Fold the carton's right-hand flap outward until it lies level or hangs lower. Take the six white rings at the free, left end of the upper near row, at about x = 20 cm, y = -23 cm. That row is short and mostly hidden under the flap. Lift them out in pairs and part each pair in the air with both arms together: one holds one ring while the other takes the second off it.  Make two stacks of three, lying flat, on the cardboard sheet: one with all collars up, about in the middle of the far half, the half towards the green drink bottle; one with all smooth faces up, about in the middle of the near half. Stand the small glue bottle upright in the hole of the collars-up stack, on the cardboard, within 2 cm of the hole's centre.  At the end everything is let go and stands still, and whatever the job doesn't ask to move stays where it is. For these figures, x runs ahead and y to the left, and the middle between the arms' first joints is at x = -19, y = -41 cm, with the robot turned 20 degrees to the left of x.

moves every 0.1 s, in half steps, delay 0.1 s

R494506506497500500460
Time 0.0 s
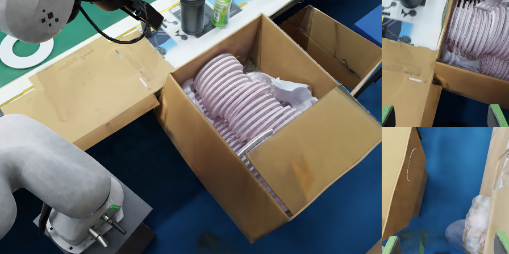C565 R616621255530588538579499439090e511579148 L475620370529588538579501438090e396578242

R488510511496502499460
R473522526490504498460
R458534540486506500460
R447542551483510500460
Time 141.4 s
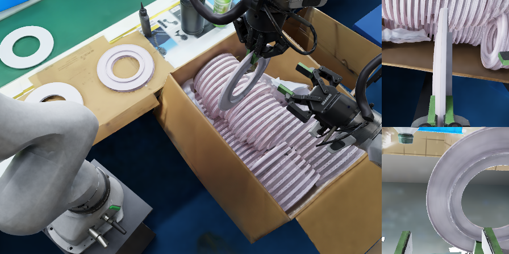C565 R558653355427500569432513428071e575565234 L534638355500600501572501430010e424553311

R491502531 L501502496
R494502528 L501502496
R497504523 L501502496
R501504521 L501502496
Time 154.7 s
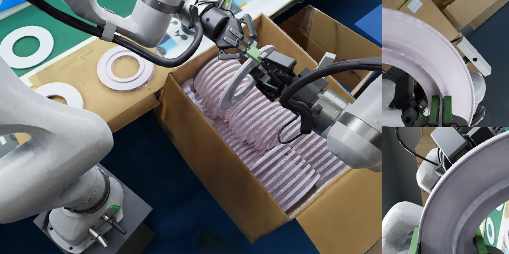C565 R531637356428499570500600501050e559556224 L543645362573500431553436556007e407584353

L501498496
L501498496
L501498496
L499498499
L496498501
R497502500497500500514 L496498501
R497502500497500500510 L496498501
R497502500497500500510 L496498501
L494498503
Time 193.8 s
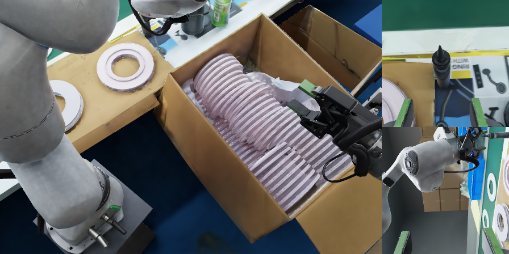C565 R554637333428500570500600500072e560553213 L469680434460574554580500560059e452558320

L499500496
hold
hold
hold
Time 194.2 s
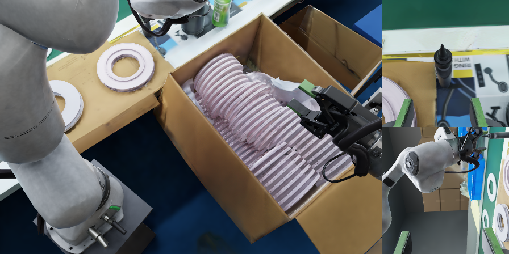C565 R554637333428500570500600500072e560553213 L469680434460574554580500560059e451558320

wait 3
L497508506500496500500
L494514511
L485532528500490500500
L478548543500486500500
L472568558501486501500
L470580573501488501500
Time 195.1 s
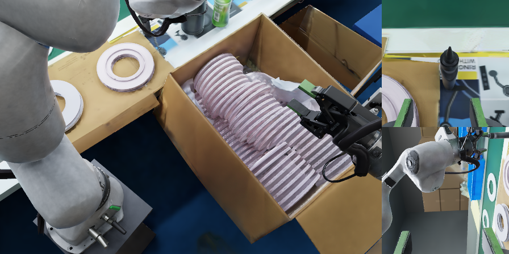C565 R554637333428500570500600500072e560553213 L465682435458575551577501564059e453559322

L472588577503492500500
L472590577503494500500
L476582567504496499500
L481572560506496500500
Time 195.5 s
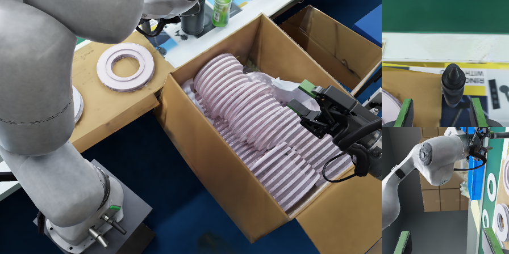C565 R554637333428500570500600500072e560553213 L460692442456575549575502566059e458565330

L489556549506496500500
L496544542
L502532534
L505526528
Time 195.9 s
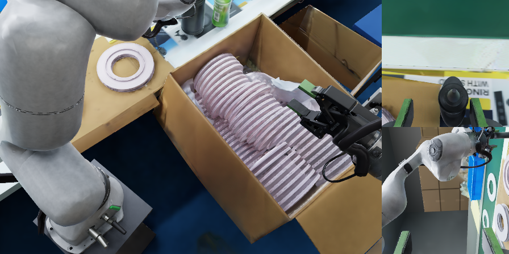C565 R554637333428500570500600500072e560553213 L457696445454575548575502567059e461569334

L504522524
L504522521
L504522521
L504522521
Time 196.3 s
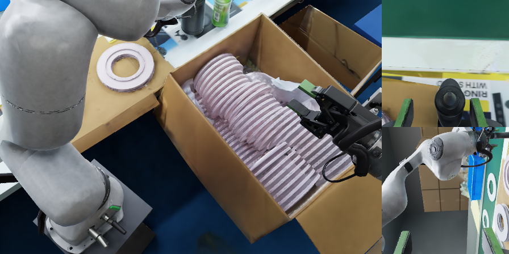C565 R554637333428500570500600500072e560553213 L458697446454575549574502567059e462569335

L502522520504500499460
L503518514503502500460
L503510509501502501460
L501500504501502501460
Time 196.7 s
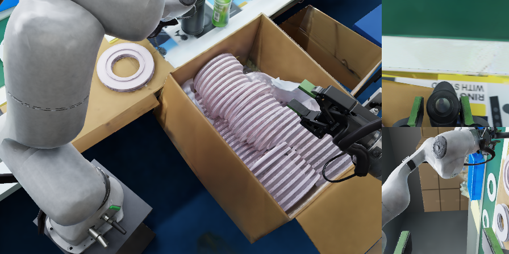C565 R554637333428500570500600500072e560553213 L458700449455574549574500567027e463572337

L500496500500502500473
L500496497500500500473
L500496497500500500473
L500496497
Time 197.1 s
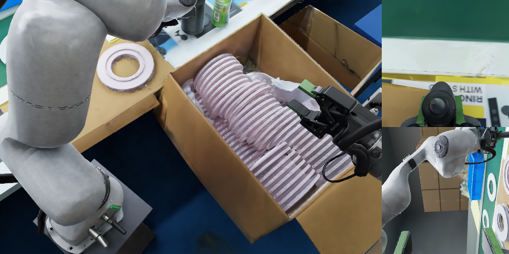C565 R554637333428500570500600500072e560553213 L458700449455574550574500567026e463572337

L500496497
L500496497
L500496497
L500496497
L500496494
L500484494
L500472494
L499442496
L497414494
